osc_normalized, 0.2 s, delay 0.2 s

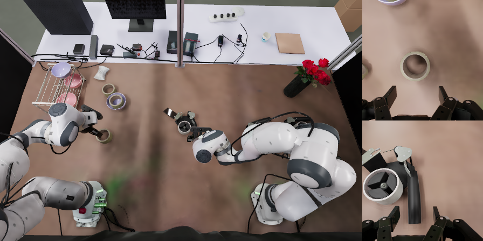R 350 -113 81, 54 -2 -84, -2 -100 1, 62. L 330 502 173, 4 0 -100, -46 -89 -2, 75. Camera 3 3 1182, 38 -1 -92, 1 -100 1

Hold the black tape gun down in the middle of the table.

[-0.001, 0.001, -0.003, 0.002, -0.005, 0.000, -0.40, 0.000, 0.000, 0.000, -0.001, -0.009, 0.001, -0.71]
